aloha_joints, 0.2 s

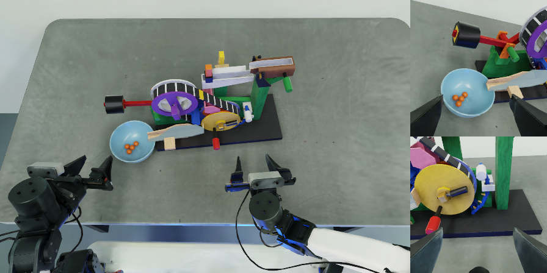R joints 59 73 21 29 48 23, 275 -103 127, 94 15 -29, 13 -99 -9, 69. L joints 7 26 31 -31 21 -8, 239 271 201, 87 -24 -44, -12 -95 29, 69. Camera -2 7 851, 43 2 -90, 2 -100 -1
[0.125, 0.449, 0.549, -0.548, 0.374, -0.148, 0.79, 1.032, 1.272, 0.365, 0.504, 0.834, 0.400, 0.79]

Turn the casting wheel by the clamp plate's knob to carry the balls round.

[0.125, 0.449, 0.549, -0.548, 0.374, -0.148, 0.79, 0.954, 1.044, 0.331, 0.297, 0.732, 0.415, 0.80]
